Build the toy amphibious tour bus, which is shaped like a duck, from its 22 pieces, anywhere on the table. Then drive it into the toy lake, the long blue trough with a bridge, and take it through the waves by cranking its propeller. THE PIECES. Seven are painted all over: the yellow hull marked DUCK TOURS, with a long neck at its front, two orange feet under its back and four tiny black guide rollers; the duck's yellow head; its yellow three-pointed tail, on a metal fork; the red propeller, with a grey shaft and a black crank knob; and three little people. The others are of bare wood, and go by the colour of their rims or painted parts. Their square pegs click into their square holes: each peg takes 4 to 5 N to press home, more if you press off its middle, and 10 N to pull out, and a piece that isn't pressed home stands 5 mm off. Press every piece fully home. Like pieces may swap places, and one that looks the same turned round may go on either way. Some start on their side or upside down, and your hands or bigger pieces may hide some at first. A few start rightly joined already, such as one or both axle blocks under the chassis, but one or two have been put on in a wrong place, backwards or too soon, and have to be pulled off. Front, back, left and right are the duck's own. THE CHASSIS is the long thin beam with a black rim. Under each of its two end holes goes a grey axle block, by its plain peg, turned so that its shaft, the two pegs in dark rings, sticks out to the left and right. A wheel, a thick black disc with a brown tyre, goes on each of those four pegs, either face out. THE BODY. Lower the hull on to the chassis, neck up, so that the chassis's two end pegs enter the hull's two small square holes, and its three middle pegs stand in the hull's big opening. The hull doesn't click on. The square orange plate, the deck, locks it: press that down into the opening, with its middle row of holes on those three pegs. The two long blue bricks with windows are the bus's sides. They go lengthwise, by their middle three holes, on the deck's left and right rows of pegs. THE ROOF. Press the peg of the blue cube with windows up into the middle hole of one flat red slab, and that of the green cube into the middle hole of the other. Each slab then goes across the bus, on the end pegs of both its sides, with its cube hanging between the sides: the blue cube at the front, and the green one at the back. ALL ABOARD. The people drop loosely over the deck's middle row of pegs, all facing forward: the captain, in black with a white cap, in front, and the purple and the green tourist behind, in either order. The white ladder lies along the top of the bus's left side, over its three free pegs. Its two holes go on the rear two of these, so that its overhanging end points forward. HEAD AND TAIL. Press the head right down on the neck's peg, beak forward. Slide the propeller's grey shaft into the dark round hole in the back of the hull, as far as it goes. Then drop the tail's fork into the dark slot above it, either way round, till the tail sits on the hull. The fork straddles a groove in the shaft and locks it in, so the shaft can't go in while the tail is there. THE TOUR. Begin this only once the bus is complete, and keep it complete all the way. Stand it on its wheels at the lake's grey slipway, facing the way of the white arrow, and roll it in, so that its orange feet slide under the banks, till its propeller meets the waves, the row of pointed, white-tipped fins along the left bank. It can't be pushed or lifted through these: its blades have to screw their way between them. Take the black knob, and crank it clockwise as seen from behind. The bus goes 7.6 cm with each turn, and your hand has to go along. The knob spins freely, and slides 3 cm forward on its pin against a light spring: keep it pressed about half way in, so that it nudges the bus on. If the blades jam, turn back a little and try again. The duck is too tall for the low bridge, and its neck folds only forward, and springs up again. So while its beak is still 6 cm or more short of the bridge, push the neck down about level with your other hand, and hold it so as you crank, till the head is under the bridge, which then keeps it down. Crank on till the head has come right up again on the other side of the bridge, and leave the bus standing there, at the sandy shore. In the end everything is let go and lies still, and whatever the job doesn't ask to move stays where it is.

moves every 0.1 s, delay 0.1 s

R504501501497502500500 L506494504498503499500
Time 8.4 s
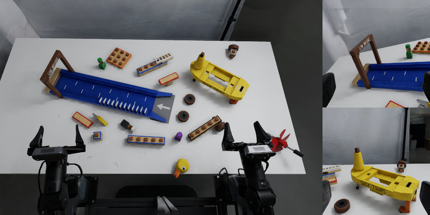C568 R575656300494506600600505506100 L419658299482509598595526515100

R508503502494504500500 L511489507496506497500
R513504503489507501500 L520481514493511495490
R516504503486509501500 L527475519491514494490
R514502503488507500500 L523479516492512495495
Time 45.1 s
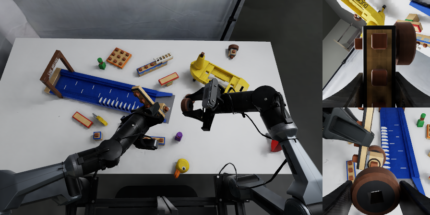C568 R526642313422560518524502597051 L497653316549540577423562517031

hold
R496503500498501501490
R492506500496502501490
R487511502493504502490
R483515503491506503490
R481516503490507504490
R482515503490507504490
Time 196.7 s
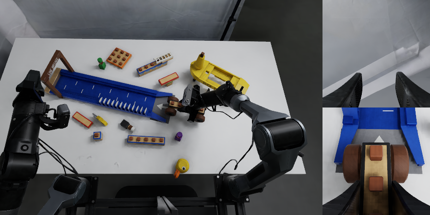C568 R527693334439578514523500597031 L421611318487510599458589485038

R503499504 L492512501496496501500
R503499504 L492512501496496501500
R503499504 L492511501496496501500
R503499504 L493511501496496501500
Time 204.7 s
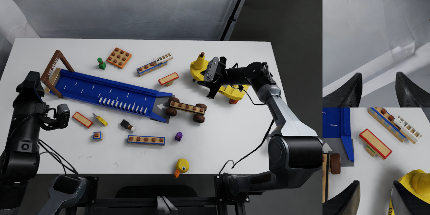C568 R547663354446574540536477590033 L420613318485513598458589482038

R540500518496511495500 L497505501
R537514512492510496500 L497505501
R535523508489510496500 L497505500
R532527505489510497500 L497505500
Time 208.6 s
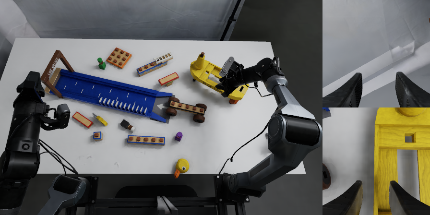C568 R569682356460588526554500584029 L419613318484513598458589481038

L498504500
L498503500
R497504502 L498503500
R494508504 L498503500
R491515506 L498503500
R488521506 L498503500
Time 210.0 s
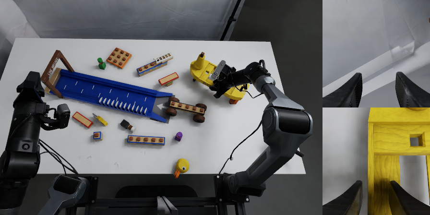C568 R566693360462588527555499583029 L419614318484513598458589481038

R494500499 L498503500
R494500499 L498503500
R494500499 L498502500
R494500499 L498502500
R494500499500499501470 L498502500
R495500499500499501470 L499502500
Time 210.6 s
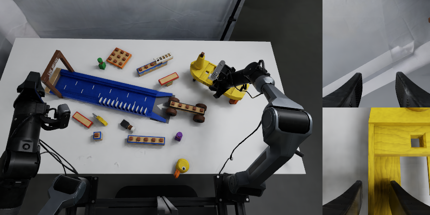C568 R565693360461588527555499583022 L419614318484513598457588481038

R497500499500499500485 L499502500
R498500499500499500495 L498502500
R498500499500499500495 L498502500
R498500499500499500495 L498502500
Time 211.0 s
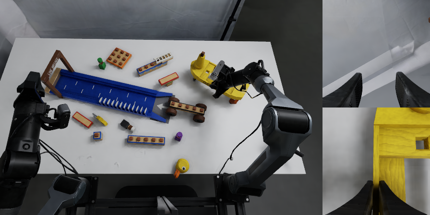C568 R565693360461588526555499584006 L419614318484513598458589481038

R498495499 L499502500
R498490499 L499502500
R498481499 L498502500
R499472500 L498502500
R499470500 L499502500
R500470502503500499495
R501476504504500499495 L498502500
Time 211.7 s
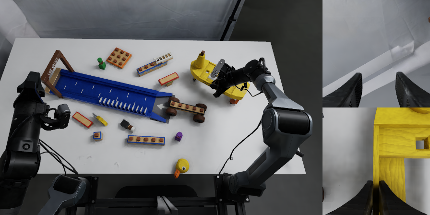C568 R564690359461589524555502583006 L419614318484513598457588481038

R501481504504500499495 L498502500
R501484504504499500495 L498502500
R501484504504499500495
R501484504504499500495
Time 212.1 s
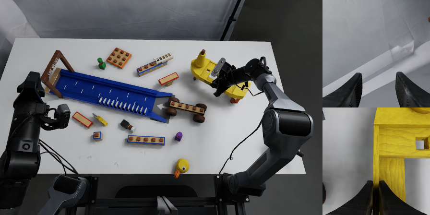C568 R564689359461589524555502583006 L419614318484513598457588481038

R501484504504499499495
R501484504504499499495
R501484504504499500495
R501484504504499500495
R501484504504499499495
R501484504504499499495
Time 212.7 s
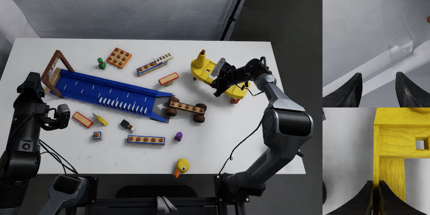C568 R564689359461589524555502583006 L419614318483514598457588480038

R501484505504499500495
R501484505504499500495
R501484504504499499495
R501484504504500499495
R501485504504500499495
R501485504504500500495
R501485504504499500495
R501485504504499499495
R501485504504499499495
R501485504504499499495
R501485504504499500495
R501485504504499500495
R501485504504499499495
R501485504504500499495
R496477501506499499495
R491469497508498499495
R483457489510496500495
R477449484513495500495
R472445477515494500495
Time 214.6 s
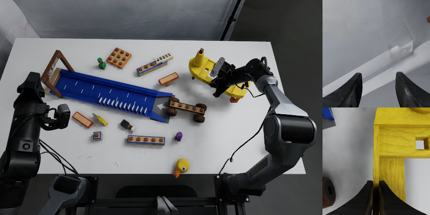C568 R560682356460588527552498585006 L419614318484514598457588480038

R468444473516493501495
R469453473514493501495
R471462474513493501495
R475469477511494501495
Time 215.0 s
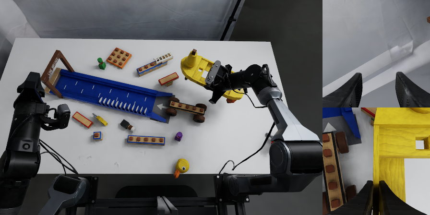C568 R551670346457585532546489588006 L419614318484514598457588480038

R475480477508494502495
R473488476506494502495
R475492478505494502495
R476502481502494501495
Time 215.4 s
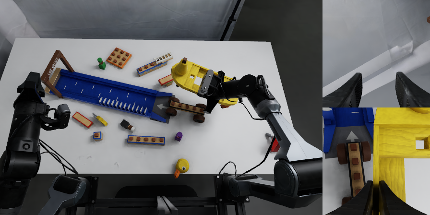C568 R542667335454583531538486592006 L419614318484514598457588480038

R477509484500494501495
R479513487499495500495
R480519488497495500495
R482522490495496499495
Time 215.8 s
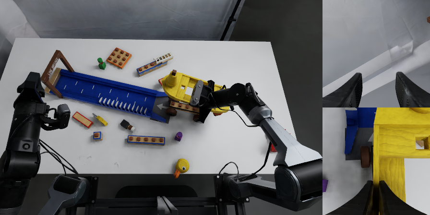C568 R534672327452584524530491595006 L419614318484514598457588480038

R485522492495496499495
R489513496498497500495
R492510499499499500495
R494509501500499500495
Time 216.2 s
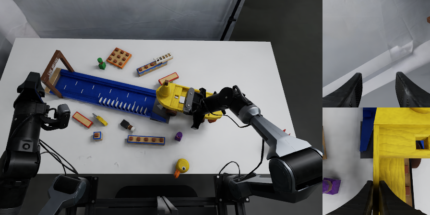C568 R530681323453587514526498597006 L419614318484514598457588480038

R494509502
R495507502501499501495
R496504502
R496501503
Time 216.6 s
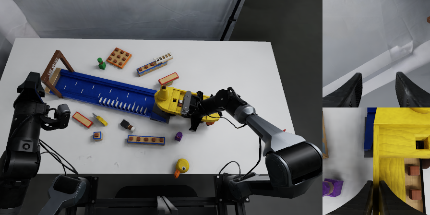C568 R529686321453588511525501597006 L419614318484514598457588480038

R497501504502500500495
R498502505
R498503505
R499502505
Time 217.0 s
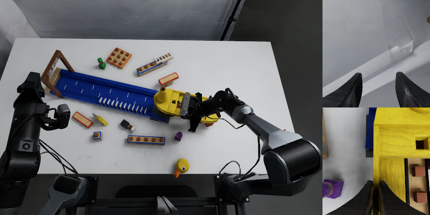C568 R529688321453588510525502597006 L419614318484514598457588480038

R498499505503499501495
R498496505503499501495
R498495504
R499495504
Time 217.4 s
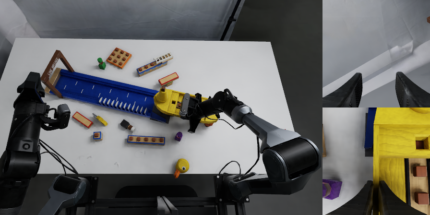C568 R528689321453588510524501597006 L419614318484514598457588480038

R499495504
R499495504
R499495504
R499495504
R499495504
R499496504
R499496504
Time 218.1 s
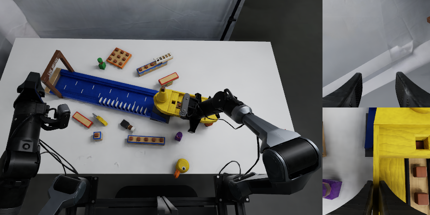C568 R528689321453588511524501597006 L419614318484514598457588480038

R499496503
R499496503
R500496503
R500496503
R500496503
R499496503
R499496503
R499497503
R500497503
R500497503
R500497502
R499497502
R499497502
R500497502
R500497502
R500497502
R500497502
R500497502
R500497502
R499498502
R499498502
hold
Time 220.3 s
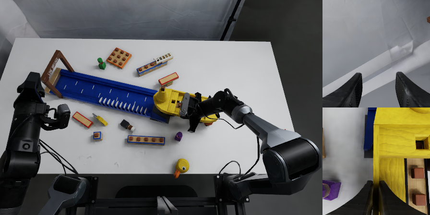C568 R528689322453588511524500597006 L419614318484514598457588480038

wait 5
R502501500
R503502500499500501495
R503502500
R502502499
R501504498
